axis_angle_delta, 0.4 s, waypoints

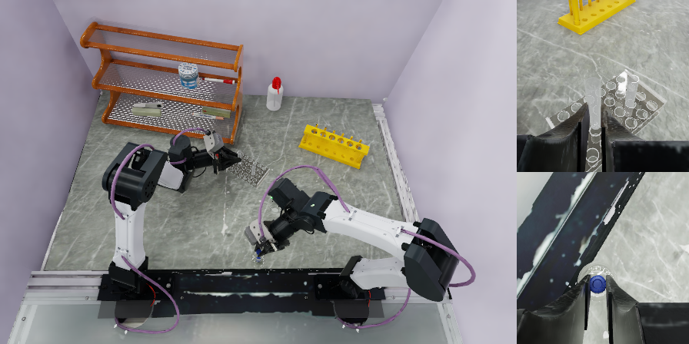R 74 -35 102, -41 70 -59, 86 52 1, 14. L 396 29 80, 27 -96 -1, -96 -27 0, 10. Camera -172 18 948, 51 -5 -86, -1 -100 6

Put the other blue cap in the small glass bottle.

right rotation: 0.80 0.53 0.28 0.1; gripper: 2.9
left position: -0.1 0.1 -1.3; rotation: 0.20 0.96 0.17 0.4; gripper: 0.0
